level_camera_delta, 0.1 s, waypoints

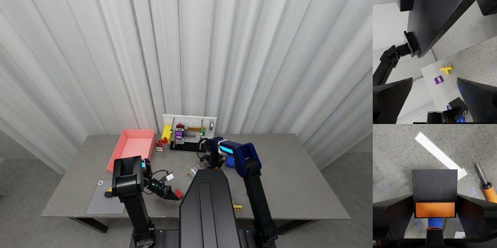R 171 925 467, 9 97 -22, -68 -10 -72, 54. L -70 801 268, 82 46 -34, -34 87 37, 72. Camera 996, -1 72 70, 100 1 0

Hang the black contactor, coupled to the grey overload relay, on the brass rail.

R478485476496493513460 L500504519515493497501
